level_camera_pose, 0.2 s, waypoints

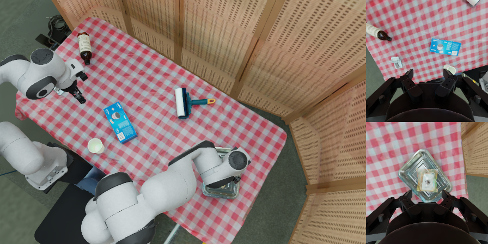R 190 1310 154, 0 100 0, 67 0 -74, 85. L -468 1155 474, 0 100 0, 64 0 -77, 85. Camera 1451, 0 96 29, 100 0 0
R547827288500600500567500426085 L383789369500600500564500423085

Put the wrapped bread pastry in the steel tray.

L383789369500600499564500423085
